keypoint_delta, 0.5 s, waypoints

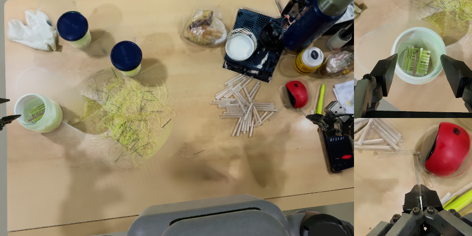R 433 988 171, -39 86 34, 66 0 75, 5. L -466 845 170, 42 84 34, 63 0 -77, 56. Camera 1046, 0 99 17, 100 0 0

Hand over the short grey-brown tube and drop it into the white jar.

R351459579453472482435471481 L500500500503500497497500504
